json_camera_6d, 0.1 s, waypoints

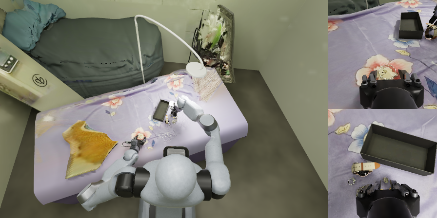R 66 57 1617, -29 36 89, 8 -91 40, 27. L -192 233 1518, 14 -35 92, 98 14 -10, 61. Camera 1439, 1 -51 -86
{"right": {"position": [0.066, 0.057, 1.617], "rotation": [-0.954, -0.188, -0.233, 0.082, -0.913, 0.400], "gripper": 0.027}, "left": {"position": [-0.192, 0.233, 1.518], "rotation": [0.095, -0.925, -0.367, 0.985, 0.141, -0.100], "gripper": 0.061}}

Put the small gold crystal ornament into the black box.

{"right": {"position": [0.066, 0.059, 1.618], "rotation": [-0.954, -0.189, -0.235, 0.082, -0.913, 0.400], "gripper": 0.022}, "left": {"position": [-0.195, 0.226, 1.501], "rotation": [0.096, -0.926, -0.366, 0.985, 0.141, -0.099], "gripper": 0.063}}
